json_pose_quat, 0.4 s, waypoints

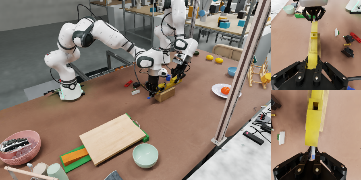R 474 -91 94, -1 -6 -100, 99 16 -2, 18. L 464 156 117, 1 -57 -82, -100 -1 -1, 33. Camera 1270 -850 857, -67 51 -55, 61 79 -1
{"right": {"position": [0.474, -0.091, 0.094], "rotation": [0.017, 0.648, 0.761, -0.025], "gripper": 0.018}, "left": {"position": [0.464, 0.156, 0.117], "rotation": [0.208, 0.679, -0.670, 0.215], "gripper": 0.033}}

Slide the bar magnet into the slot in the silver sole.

{"right": {"position": [0.467, -0.085, 0.093], "rotation": [-0.001, 0.697, 0.717, -0.004], "gripper": 0.000}, "left": {"position": [0.462, 0.154, 0.117], "rotation": [0.209, 0.678, -0.672, 0.215], "gripper": 0.000}}
